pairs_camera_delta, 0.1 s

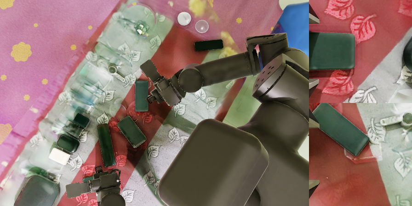R 16 -44 1183, -16 -2 99, 79 -60 11, 81. L -218 319 1169, -25 23 94, -20 -96 18, 85. Camera 1224, 0 -18 -98

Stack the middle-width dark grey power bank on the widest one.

R: rotation rx=-0.1 ry=+0.0 rz=+0.0 grip=+1 | L: position x=+0 y=+1 z=+4 rotation rx=+0.0 ry=-0.1 rz=-0.2 grip=-3
